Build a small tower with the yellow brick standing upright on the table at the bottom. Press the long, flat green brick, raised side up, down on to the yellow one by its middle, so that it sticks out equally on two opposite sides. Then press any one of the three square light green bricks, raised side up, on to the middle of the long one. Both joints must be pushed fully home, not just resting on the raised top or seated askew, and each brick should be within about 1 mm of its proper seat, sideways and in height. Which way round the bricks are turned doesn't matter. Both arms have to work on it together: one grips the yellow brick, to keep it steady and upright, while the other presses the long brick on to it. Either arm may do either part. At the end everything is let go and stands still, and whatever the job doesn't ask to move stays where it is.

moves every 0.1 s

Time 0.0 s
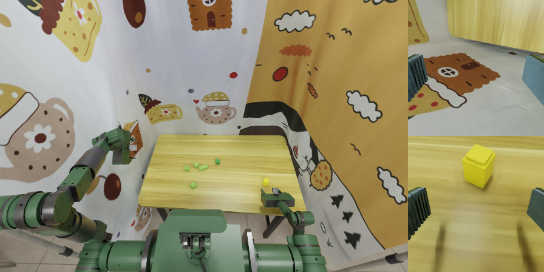C547 R589760381499563577600499501086e604781277 L401683403504582556500556417086e419588290

R498500502502503500482 L512510504499499499462
R497499504504508499481 L523519509498498499462
R496500504505510499492 L536531513495497498477e541515529
R496500504506510499500 L546539516493495497495e548521536
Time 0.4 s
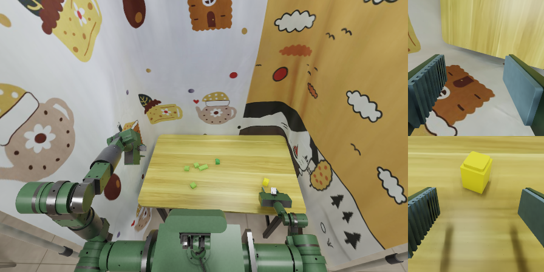C547 R588760383509559581600498491069e597782274 L413693406504585552505552415051e429592297

R496500504505510499500 L549544516491494497500
R497500503505510499500 L549544516490494497500
R497499503506510499500 L550544516489494497500
R497500503505510499500 L550544516489494497500e521526540
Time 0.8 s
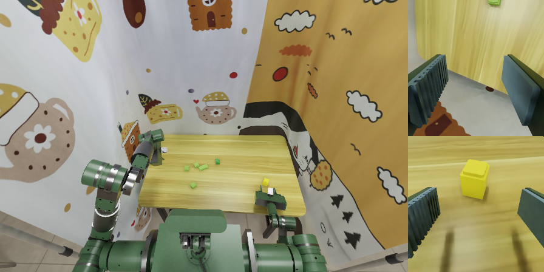C547 R587760384522552583597498476069e586782269 L435711412504592538515537408049e445604313

R497500503505510499500 L550544516489493496500e513525541
R497500503506510499500 L550544516488493496500
R497500503505510499500 L550544516488493496500
R497500503505510499500 L550545517489494496500e509536544
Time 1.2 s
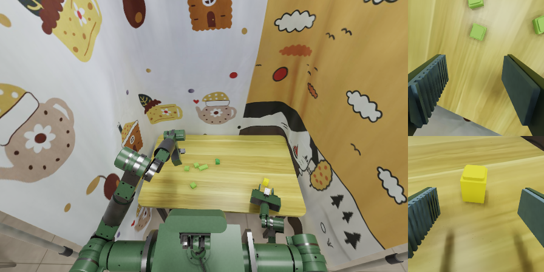C547 R585760385535545582592499462069e574782264 L457729419507597522526520405049e452617330

R496500504505510499500 L550545517489494496500e504537544
R495500504504509498500 L550545516489494496500
R497499502503505499500 L550544516491495497500
L550545515492495497500
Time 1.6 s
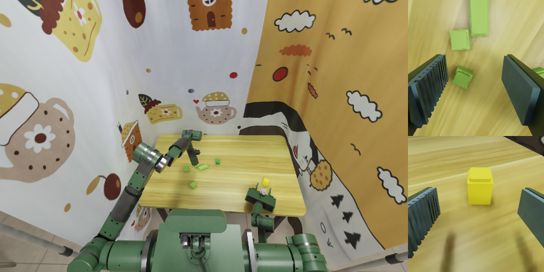C547 R582760386542541581589500454069e565780262 L478747425511599509535504406049e454634347

L541537513494496498500
R502500500 L533530510496498498500
R502500500 L517516506
L504506501
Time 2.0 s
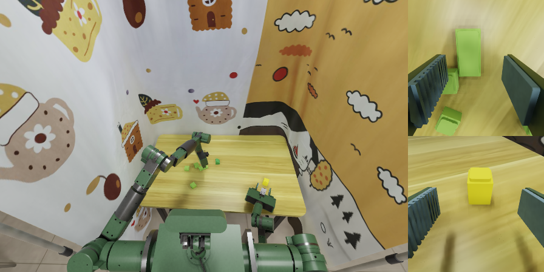C547 R582760386542540581589500454069e565780262 L490757428513599503537498407049e454648356

hold
L500499502
L500499502
hold
R505508507500500500481 L500509503
R509516514500500500481 L500519506
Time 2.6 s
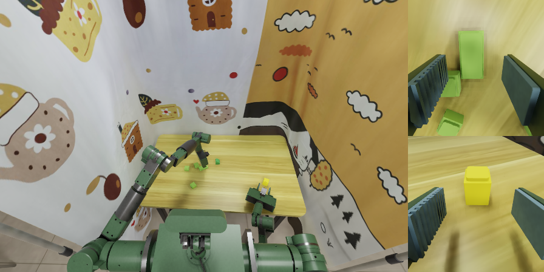C547 R584763388543540581588500453055e567781262 L490759429513599504537499407049e454649357

R513520521499500500492 L499526505500499500500
R515519525 L499530503
R512512521 L500523501
R508506514 L500515500
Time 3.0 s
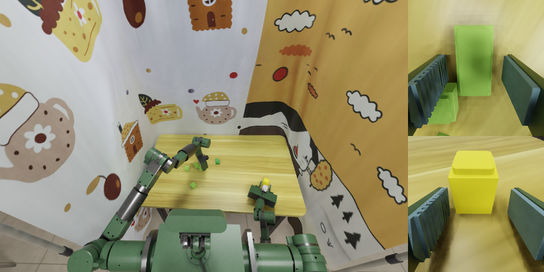C547 R589770396543541580588500453051e571782267 L489770430513599504538498408049e455656360

R504502507501501500460 L500507501500499500460
R501500502500501500460 L500502500500499500460
R499500500500500500464 L500500500500500500466
R500500500500500500470 L500500501500500500469
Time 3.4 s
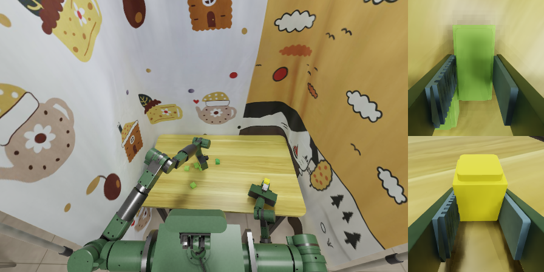C547 R590770397543541580588500453031e572782268 L489771430513599504539499408031e455656360

R500501500500500500470 L500500501500500500469
R500500500500500500470 L500500500500500500469
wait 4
R492485499500498500490 L500494499
R484470498500496500490 L499488498
R462468496501491500490 L498481497
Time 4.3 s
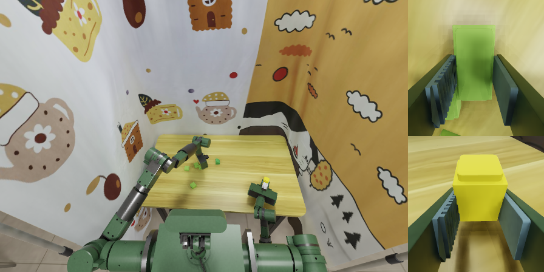C547 R586762396540541582590499456031e570782271 L489767430512599504539499408031e454654359

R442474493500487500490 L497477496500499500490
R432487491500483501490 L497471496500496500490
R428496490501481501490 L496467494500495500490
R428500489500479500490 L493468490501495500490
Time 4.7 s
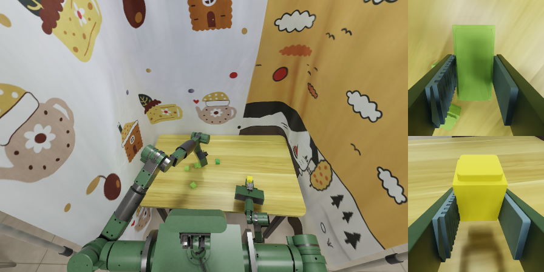C547 R557757394518540590598500480031e567782270 L487756427512599505543499410031e454645354

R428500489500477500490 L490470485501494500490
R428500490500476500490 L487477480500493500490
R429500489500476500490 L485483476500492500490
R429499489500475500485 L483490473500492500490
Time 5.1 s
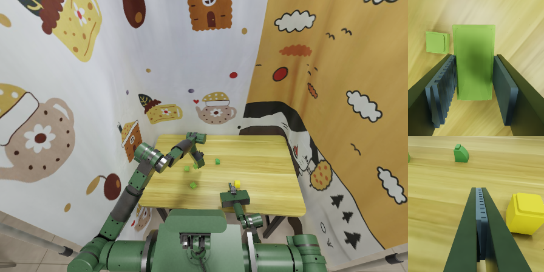C547 R526758389486541590599500516000e570783272 L481747418511599506553499415031e454632346

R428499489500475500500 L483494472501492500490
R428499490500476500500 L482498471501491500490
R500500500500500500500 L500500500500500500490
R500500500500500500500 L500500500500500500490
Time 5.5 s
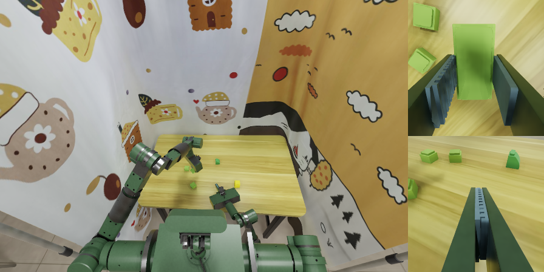C547 R510758388468541585594500535000e572783278 L477747411511599507559499419031e454627340

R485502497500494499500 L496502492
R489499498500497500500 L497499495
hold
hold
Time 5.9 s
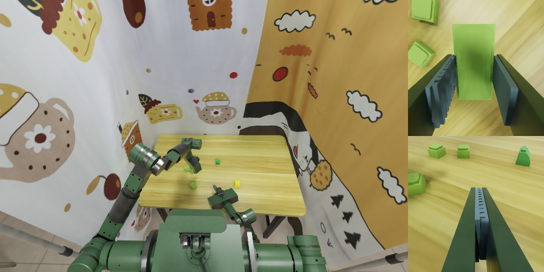C547 R506758387465542584592499539000e572783278 L476747410511599507560499420031e454626339

hold
hold
R512501499500503500540
R525502498500506500540
R541504495500513500540
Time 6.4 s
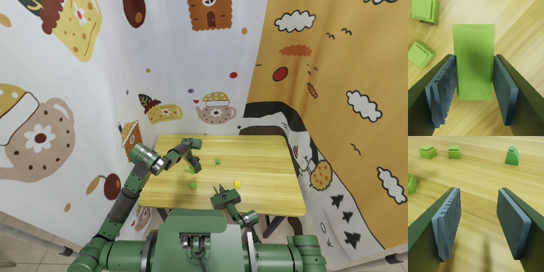C547 R513758386471541586595499532040e573783275 L476747410511599507560499420031e454626339

R552505494500519500536
R555507493500521500519
R556507493500522500505
R545505493500516500500
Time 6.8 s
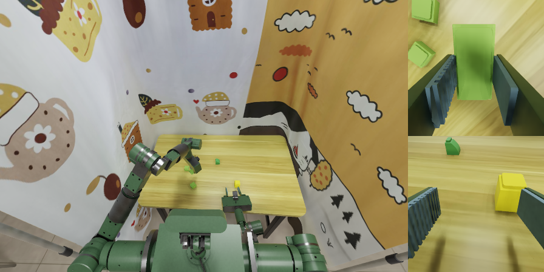C547 R536760383498541591600499503068e571781260 L476747410511599507560499420031e454626339

R535504494500510500500
R519502497500505500500
R505501499
hold
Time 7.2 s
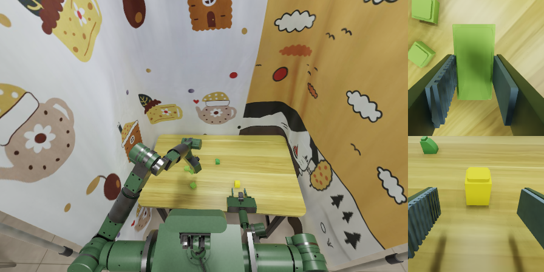C547 R543761382504541591600499496068e571780257 L476747410511599507560499420031e454626339

hold
hold
R501512514500501500482
R501524528500502500482
R500521529500501500492
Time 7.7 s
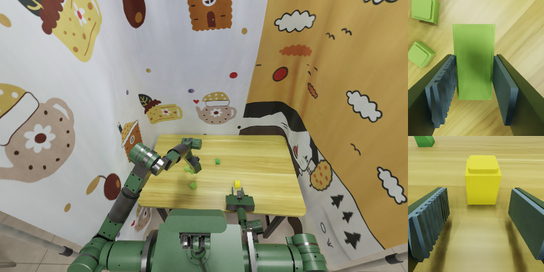C547 R542767389505542591600500495052e571781259 L476747410511599507560499420031e454626339

R501512527
R500505515500500500460
R500501504500500500460
R500500500500500500464
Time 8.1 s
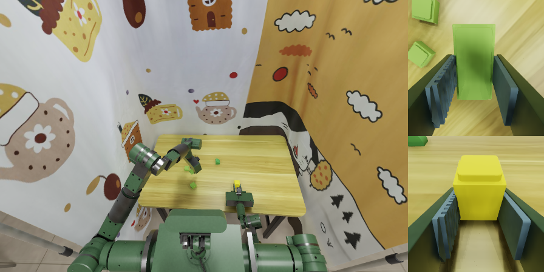C547 R543769394505541591600500494031e572782264 L476747410511599507560499420031e454626339

R500500500500500500470
R500500501500500500470
R500500500500500500470
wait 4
R492485499500498500490 L498500497
R485470498500496500490 L496499493
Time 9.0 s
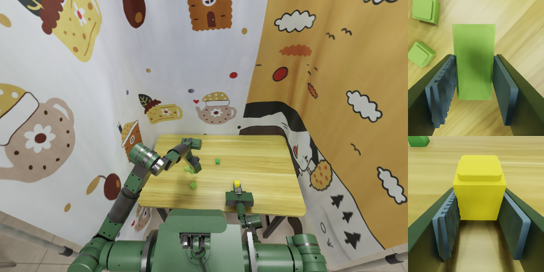C547 R542766394504542591600499496031e570782266 L475747409511599507560499420031e454625339

R463467495501490501490 L494499490
R443473491501485501490 L492499488
R433485488500481500490 L490499485500498500490
R430495488500478500490 L489499483
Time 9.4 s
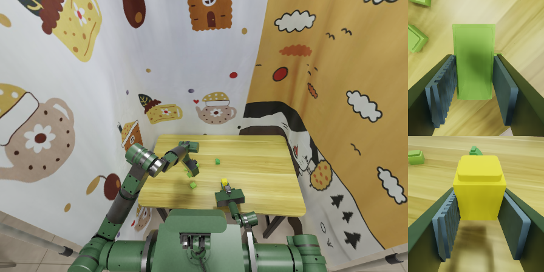C547 R518757390483541589598500519031e566782274 L472747403510599507561499421031e453621335

R430499488500476500490 L488499481500496500490e491485490
R430499488500475500490 L487498479500494500490e490484489
R430499487500475500490 L486499478500494500490
R430499487501476501490 L486499478501494500490
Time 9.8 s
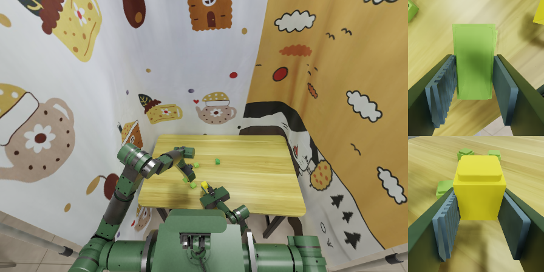C547 R488757386452541577585500553031e567783286 L466747394510599508567499425031e450616331

R431501488501478501490 L486501479501494500490
R431503488500479500490 L486503479500494500490
R445517490500484500490 L488507480500494500490
R459532492500488500490 L489509482500494500490e491494500
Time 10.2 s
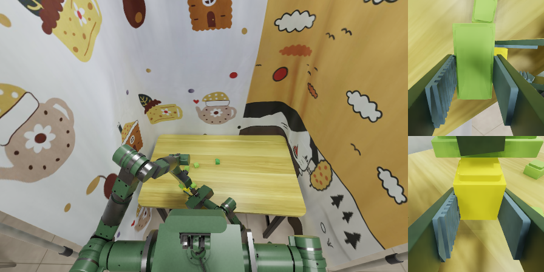C547 R462762382432540561567500574031e566781297 L460749386509599509573499432031e449613327

R479531496500493500490 L491512487500496500490e490497506
R492521499 L494514490500497500490
R498509500 L496514493
R500503499 L497512496
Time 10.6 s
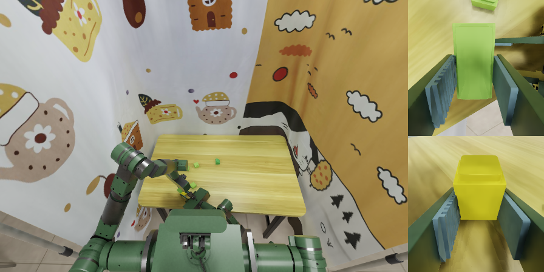C547 R458769381430540558564500577031e568782297 L458754382509599509576499435031e447613329

L498510497
L499508498
L500506499e495501507
L500505499e495501507
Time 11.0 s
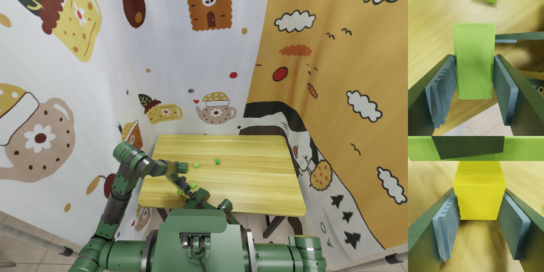C547 R458769381430540558564500577031e568782297 L457758382509599509576500435031e447614332

L500503500
hold
hold
hold
L499502501
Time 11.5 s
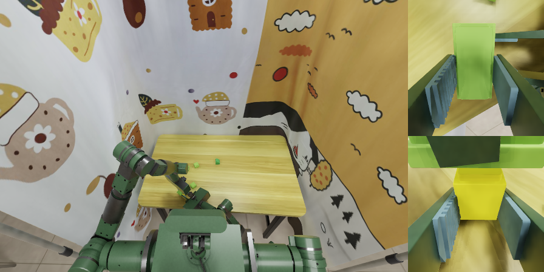C547 R458769381430540559564500577031e568782297 L457758381509599509576499435031e447614333

L499504503
L500504502
L500503501
hold
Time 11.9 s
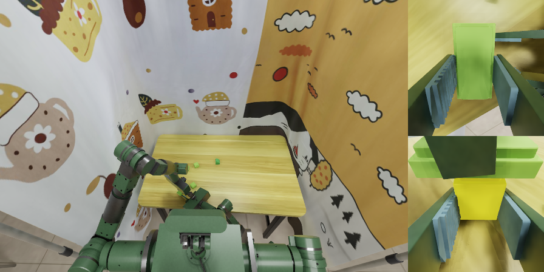C547 R458769381430540559564500577031e568782297 L457760381509599508576499435031e447615334

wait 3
L500501501
L500501502
hold
hold
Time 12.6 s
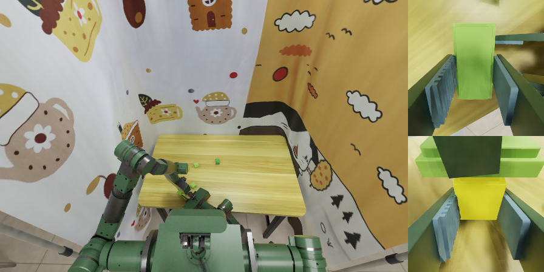C547 R458769381430540558564500577031e568782297 L457760382509599509576499435031e447616334

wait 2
L500501501
hold
L500502500
L500503500
L500503500
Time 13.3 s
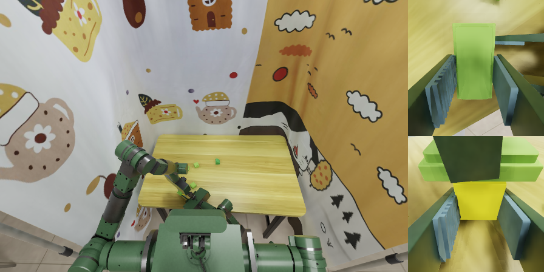C547 R458769381430540558564500577031e568782297 L457761382509599509576499436031e447616335

L500503500
L500502501
L500502501
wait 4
L501501501500500500515
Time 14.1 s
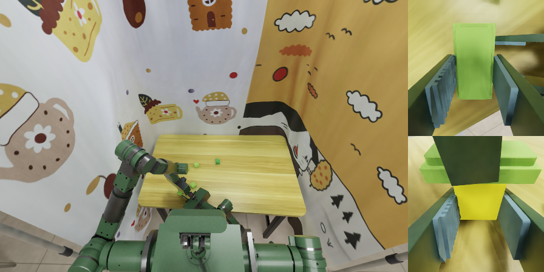C547 R458769381430540559564500577031e568782297 L457761382509599508576499436033e447616336

L500501500500500500515
L500501500500500500511
hold
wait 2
L500487503
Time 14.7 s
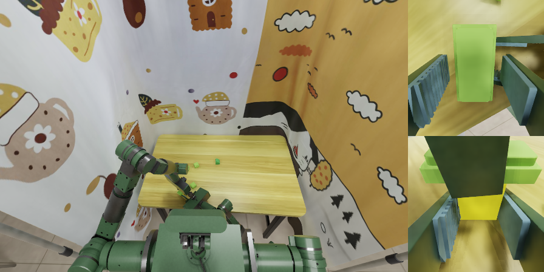C547 R458769381430540559564500577031e568782297 L457761382509599508576499435046e447617336

L500474506
L502478529499492500515
L503487549498484501515
L503498558496478502505
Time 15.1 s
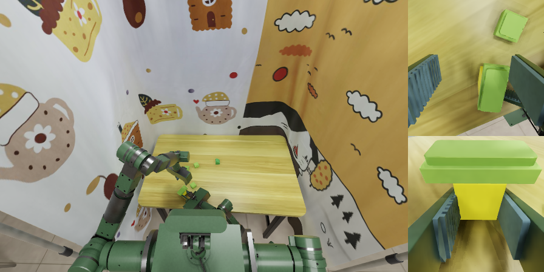C547 R458769381430540559564500577031e568782297 L458753397507599508586498449061e449620337

L503505559494473502500
L504508559495473502500
L504509557495475502500
L503507546496482502500
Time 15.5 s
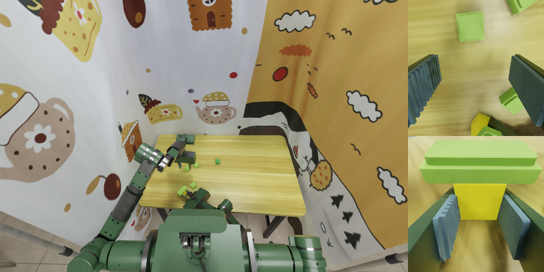C547 R458769381430540559564500577031e568782297 L461755422502600502599498485061e454637350

L502507535497489501500
L501505517498495500500
L499503504
hold
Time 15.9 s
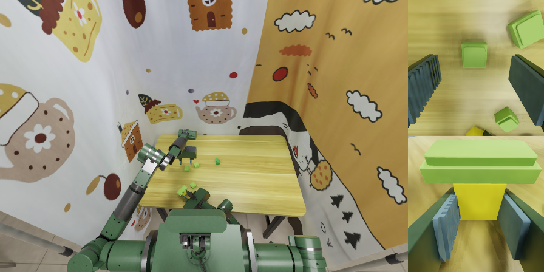C547 R458769381430540559564500577031e568782297 L461757429501600500600499492061e453645356

hold
hold
hold
L500516499500500500488
L499533498500501500488
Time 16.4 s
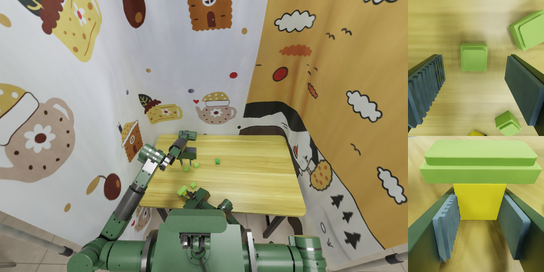C547 R458769381430540559564500577031e568782297 L461761429501600500600499492053e453647357

L499534497500501500495
L500527498
L500515499500500500460
L500505500500500500460
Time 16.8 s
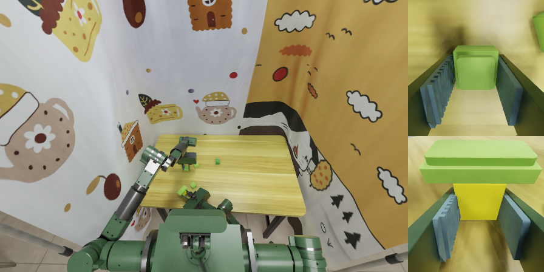C547 R458769381430540559564500577031e568782297 L460770428501600500600499492033e453652359

L500500501500500500465
L500500500500500500469
L500500500500500500469
L500500500500500500469
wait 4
L500484496
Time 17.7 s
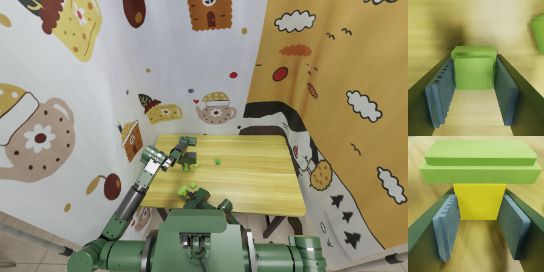C547 R458769381430540559564500577031e568782297 L460769428501600500600499492031e453650358

L500468491500502500490
L499457476500512500490
L498453462500520500490
L497469447501525500490
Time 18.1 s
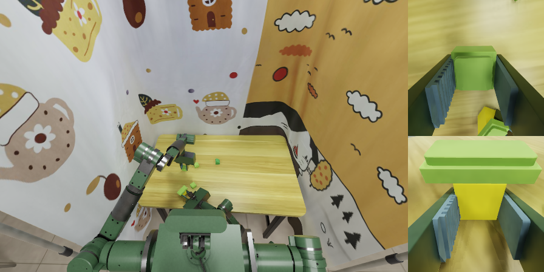C547 R458769381430540559564500577031e568782297 L459753415501600499596499471031e453634348

L497487437501529500490
L496496433500526500490
L496498437501523500490
L497503453501514500490
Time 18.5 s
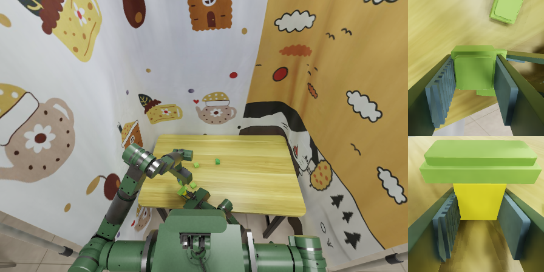C547 R458769381430540559564500577031e568782297 L457753388501600499579499438031e452619333

L498507468501506500490
L499507486
L500505496
L501502500
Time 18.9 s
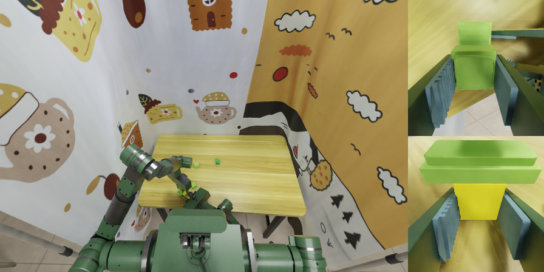C547 R458769381430540559564500577031e568782297 L457755382501600500577499436031e452617330

hold
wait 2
L501503501
L502506502
L501506501
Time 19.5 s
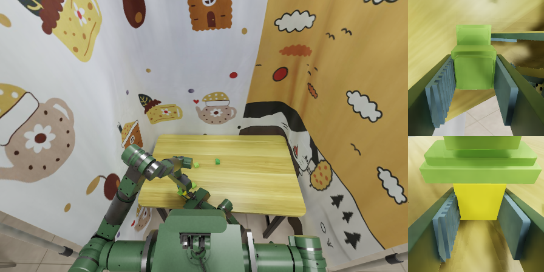C547 R458769381430540559564500577031e568782297 L458756382501600500577499436031e453618331

L500504500
hold
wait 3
L499501500
L498501499
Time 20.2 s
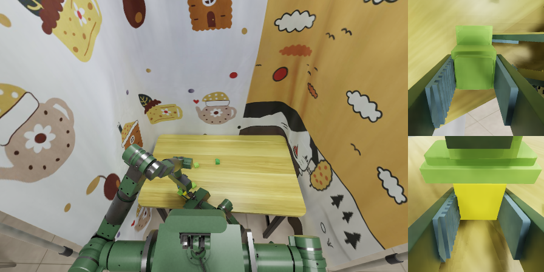C547 R458769381430540559564500577031e568782297 L458757383501600500576499436031e453619332

hold
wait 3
L500501499
L501501498
hold
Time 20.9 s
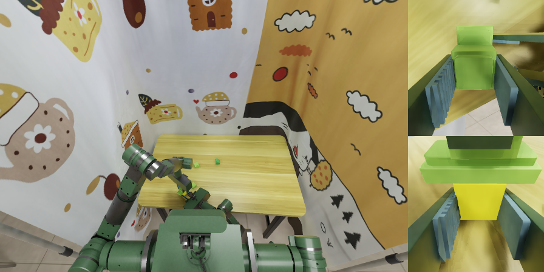C547 R458769381430540559564500577031e568782297 L457757383501600500577499436031e453619332

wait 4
L499500498
hold
hold
hold
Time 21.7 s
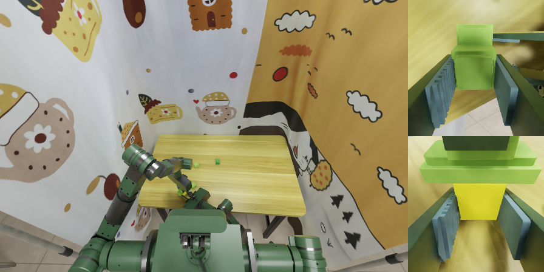C547 R458769381430540559564500577031e568782297 L457757382501600501577499436031e453618331

hold
L501501500
L501502500
L500502500
L500503500
L500503500
L500503500
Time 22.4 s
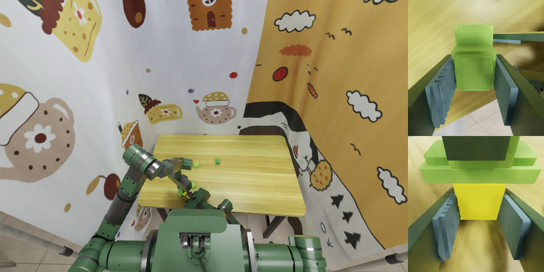C547 R458769381430540559564500577031e568782297 L457758382501600501577499436031e453619332

L500502500
L501502499
L500502499
Le497500504
hold
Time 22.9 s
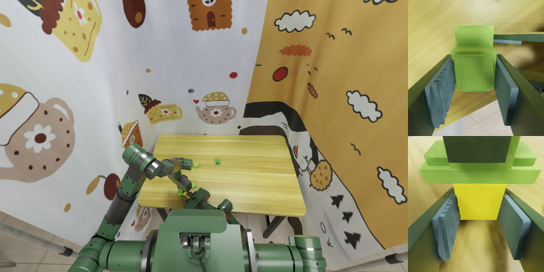C547 R458769381430540559564500577031e568782297 L457758382501600501577499436031e453619332

hold
hold
hold
R500500500500500500521 L500501500499500500516
R500500500500500500521 L500501500499500500516
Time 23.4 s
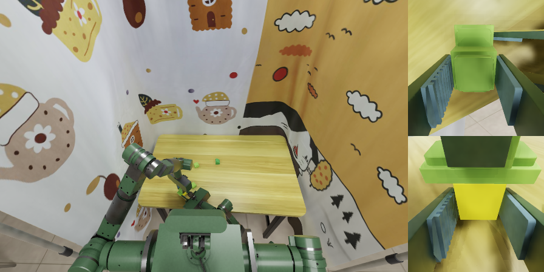C547 R458769381430540559564500577043e568782297 L457759382501600500577499436041e452619333

R500500500500500500516 L500502499500500500512
hold
hold
hold
R506498495 L500489500
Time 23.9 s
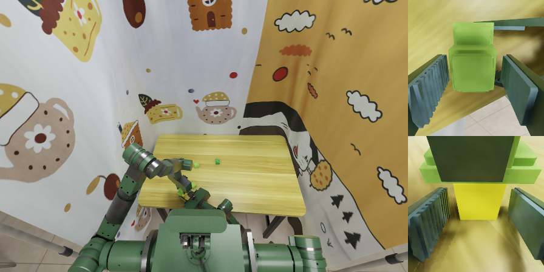C547 R459769381430540559564500577052e569782297 L457759382501600500577499436047e452618332

R512495490 L500478500
R516493488 L496465504
R517493487 L492456507
R517493488 L489460510
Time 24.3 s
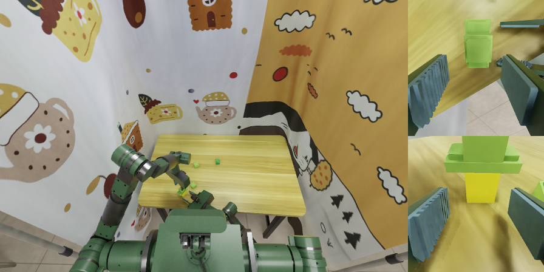C547 R464766375430540558563499577052e573783293 L455745383501600499576499435047e449612327

R516492488 L487468511
R509495493 L492483506e498496494
R502499499 L498495502e504501496
hold
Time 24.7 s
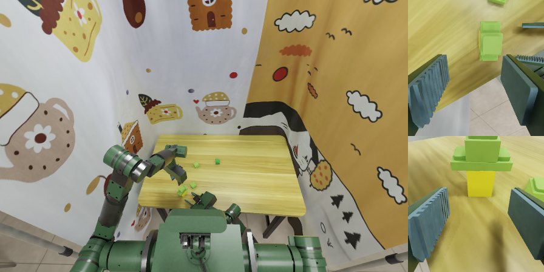C547 R467764373430540558563499577052e575783292 L452738385501600500577499436047e447609324

hold
hold
hold
hold
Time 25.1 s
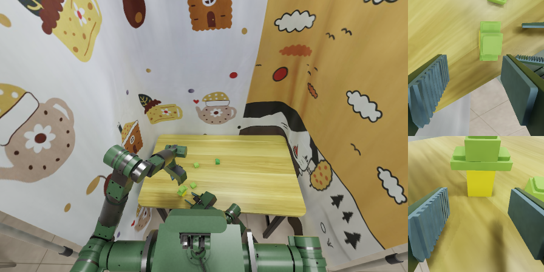C547 R467764373430540558563499577052e575783292 L452738385501600500577499436047e447609324

hold
hold
hold
hold
